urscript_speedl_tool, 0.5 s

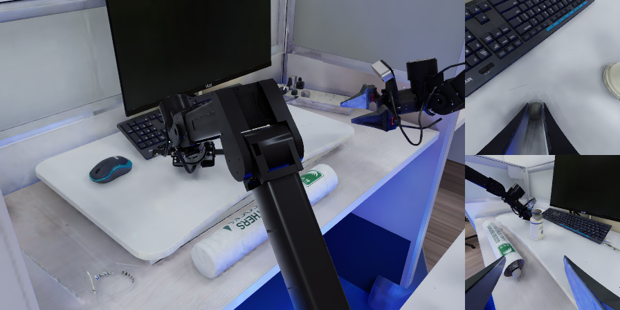R 273 407 926, -98 17 -6, -6 -1 100, 87. L -86 503 867, 0 68 74, 100 0 0, 21. Camera 516, 0 49 87, 100 0 0

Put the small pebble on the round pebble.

speedl(in_tool([0.000, 0.000, 0.000, 0.00, 0.00, 0.00]), a=5) # right
rq_move(0) # right
speedl(in_tool([0.101, 0.086, -0.101, 0.00, 0.00, 0.00]), a=5) # left
rq_move(202) # left
